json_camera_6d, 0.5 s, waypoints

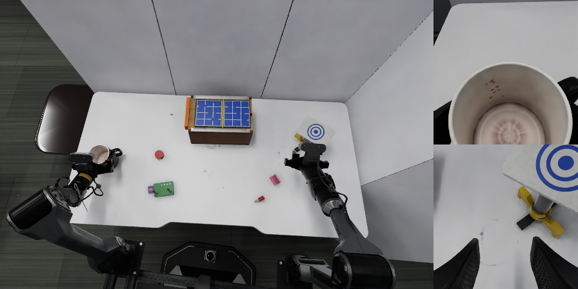R 308 36 902, 4 -39 92, 100 6 -2, 43. L -459 46 978, 6 -57 82, 100 7 -2, 88. Camera 996, 0 -38 -93
{"right": {"position": [0.308, 0.036, 0.902], "rotation": [0.051, -0.919, -0.392, 0.998, 0.064, -0.020], "gripper": 0.043}, "left": {"position": [-0.459, 0.046, 0.978], "rotation": [0.046, -0.821, -0.570, 0.997, 0.073, -0.025], "gripper": 0.088}}

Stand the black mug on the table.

{"right": {"position": [0.308, 0.036, 0.903], "rotation": [0.053, -0.919, -0.392, 0.998, 0.065, -0.019], "gripper": 0.044}, "left": {"position": [-0.459, 0.047, 0.979], "rotation": [0.044, -0.819, -0.572, 0.997, 0.071, -0.025], "gripper": 0.100}}
